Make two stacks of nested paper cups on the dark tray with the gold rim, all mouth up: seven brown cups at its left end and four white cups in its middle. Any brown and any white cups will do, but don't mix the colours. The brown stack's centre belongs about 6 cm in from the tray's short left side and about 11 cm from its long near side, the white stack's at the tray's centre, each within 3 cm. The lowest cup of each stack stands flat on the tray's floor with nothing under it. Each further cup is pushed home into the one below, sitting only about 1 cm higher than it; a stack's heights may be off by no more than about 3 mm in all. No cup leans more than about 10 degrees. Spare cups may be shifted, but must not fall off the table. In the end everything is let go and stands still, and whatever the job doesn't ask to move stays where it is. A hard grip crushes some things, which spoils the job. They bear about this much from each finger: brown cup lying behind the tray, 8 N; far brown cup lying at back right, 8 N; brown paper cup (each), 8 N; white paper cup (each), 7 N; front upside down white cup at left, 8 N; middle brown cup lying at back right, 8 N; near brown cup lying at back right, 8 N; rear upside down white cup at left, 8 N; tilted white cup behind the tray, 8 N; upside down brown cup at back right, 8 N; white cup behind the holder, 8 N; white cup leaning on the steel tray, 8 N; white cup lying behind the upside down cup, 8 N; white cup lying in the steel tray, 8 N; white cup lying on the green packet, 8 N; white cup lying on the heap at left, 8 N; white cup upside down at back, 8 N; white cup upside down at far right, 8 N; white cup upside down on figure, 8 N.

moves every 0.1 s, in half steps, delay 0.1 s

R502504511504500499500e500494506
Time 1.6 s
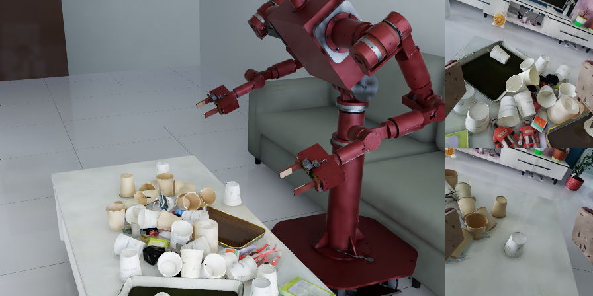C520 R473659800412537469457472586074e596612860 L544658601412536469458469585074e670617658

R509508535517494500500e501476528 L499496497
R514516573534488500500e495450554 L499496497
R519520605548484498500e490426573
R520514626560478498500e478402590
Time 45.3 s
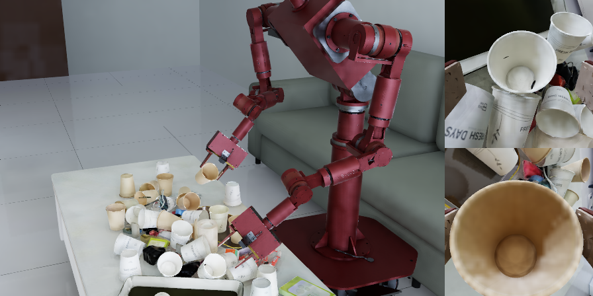C520 R485697712440575473422438499071e553642799 L500714592426566493437433539073e617645628

R558488357453492472500e456496474
R568478352446494466500e451494471
R571470364448498462500e450492473
R566464377453498460500e449490471
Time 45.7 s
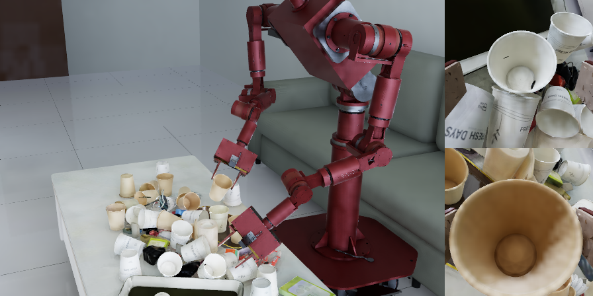C520 R498694682459571443410460516071e544641794 L500714592426566493437433539073e617645628

R556462399461500462500e455488473
R541464421467504467500e461488477
R528472446476504472500e472492483
R515484469486502484500e482494491
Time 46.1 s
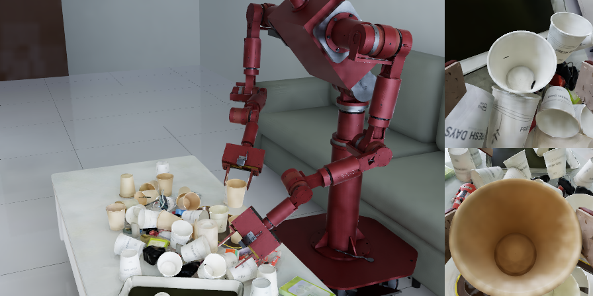C520 R509687662476561425403492524071e536639789 L500714592426566493437433539073e617645628

R504492489496500494500e493498495
hold
hold
hold
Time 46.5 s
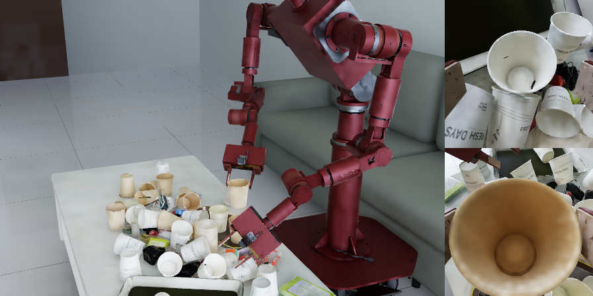C520 R510686659479559422403498525071e534638787 L500714592425566493437433539073e617645628

hold
R500510500
R501520503
R501524504497500501500
R501524504
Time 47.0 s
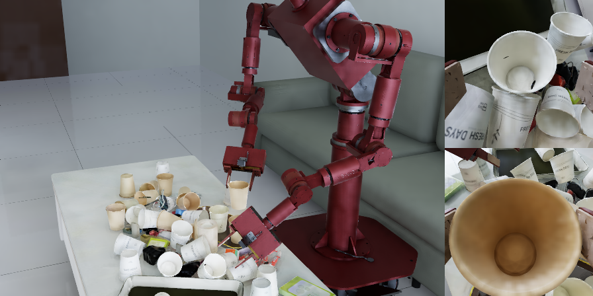C520 R510688659479559422403498525071e534638787 L500714592425566493437433539073e617645628

R500526506499498502500
R500524506
R500524506
R501522503499500502500
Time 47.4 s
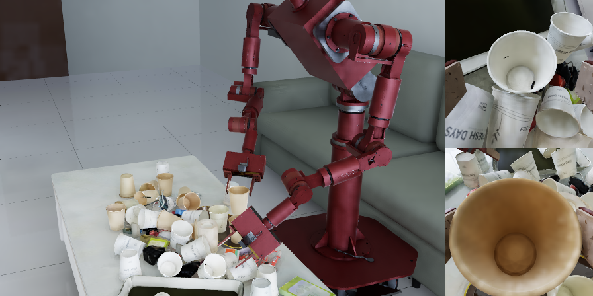C520 R510693660479558421403497524071e533639788 L500714592425566493437433539073e617645628

R502524501
R500524500
R500518500
R500514500
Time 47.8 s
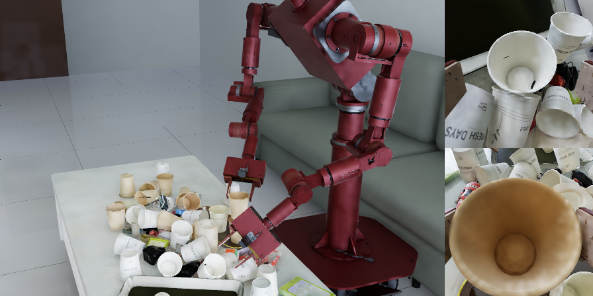C520 R511699661478558421403496524071e533638788 L500714592425566493437433539073e617645628

R500518500
R500524500
R500524500
R500524500
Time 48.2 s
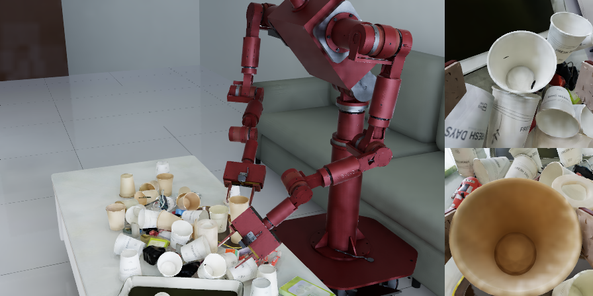C520 R511703661478558421403496524071e533638787 L500714592425566493437433539073e617645628

R500514500
R500512500
R498516499
R498514499
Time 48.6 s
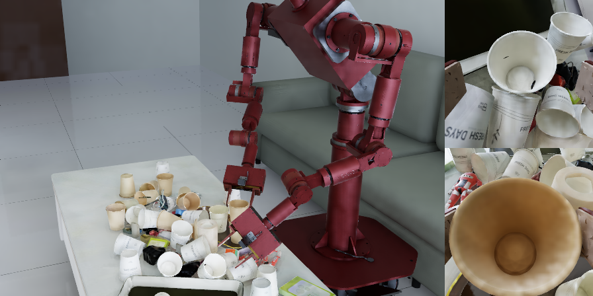C520 R511707661478558421403496524071e532637785 L500714592425566493437433539073e617645628

R501512498
R500516500
R500514500
R501508498
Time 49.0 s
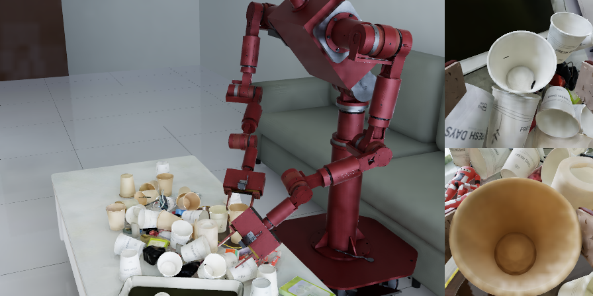C520 R510710661478558421403496524071e531636783 L500714592425566493437433539073e617645628

R501506498
R500508500
R500504500500500500514
hold
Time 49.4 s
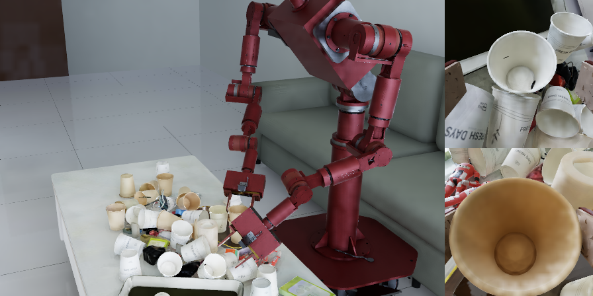C520 R511712661478558421403496524072e531636782 L500714592425566493437433539073e617645628

hold
hold
hold
hold
